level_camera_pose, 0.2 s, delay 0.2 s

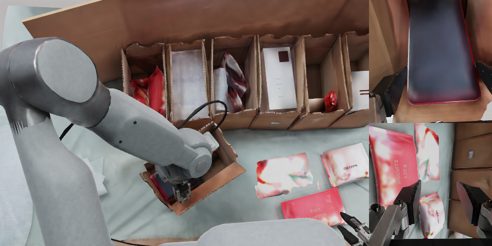R 389 1118 37, -44 61 66, -9 -76 65, 45. L -45 1142 132, -19 98 -10, 57 3 -82, 77. Camera 1275, 0 97 25, 100 0 0
R597780259456561566491424565045 L489786283481598490557503418077

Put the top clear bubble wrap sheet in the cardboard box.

R597780259457561566491424565046 L490786283482598490557502418092
